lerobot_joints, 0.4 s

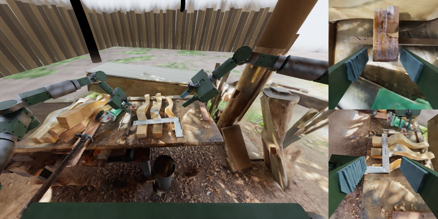R joints 17 60 -6 -85 126 59 -45, 577 -99 241, 6 65 -76, 99 4 11, 60. L joints -3 62 5 -61 -115 68 62, 751 270 46, 11 -47 -88, -99 -3 -11, 60. Torso joints 554. Base. Head 0 40. Camera 138 1 544, 77 0 -64, 0 -100 0
{"right_j1.pos": 16.6, "right_j2.pos": 60.1, "right_j3.pos": -5.7, "right_j4.pos": -85.4, "right_j5.pos": 126.1, "right_j6.pos": 58.7, "right_j7.pos": -44.7, "right_grip.pos": 70, "left_j1.pos": -3.0, "left_j2.pos": 61.8, "left_j3.pos": 4.7, "left_j4.pos": -60.8, "left_j5.pos": -115.4, "left_j6.pos": 68.4, "left_j7.pos": 61.7, "left_grip.pos": 69, "t1.pos": 553.9, "forward.pos": 0.0, "left.pos": 0.0, "turn_left.pos": 0.0, "pan.pos": 0.0, "tilt.pos": 40.0}

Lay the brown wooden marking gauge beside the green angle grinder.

{"right_j1.pos": 16.6, "right_j2.pos": 60.1, "right_j3.pos": -5.7, "right_j4.pos": -85.4, "right_j5.pos": 126.1, "right_j6.pos": 58.7, "right_j7.pos": -44.7, "right_grip.pos": 70, "left_j1.pos": -3.6, "left_j2.pos": 61.4, "left_j3.pos": 4.6, "left_j4.pos": -61.3, "left_j5.pos": -115.5, "left_j6.pos": 69.0, "left_j7.pos": 61.6, "left_grip.pos": 70, "t1.pos": 553.9, "forward.pos": 0.0, "left.pos": 0.0, "turn_left.pos": 0.0, "pan.pos": 0.0, "tilt.pos": 40.0}
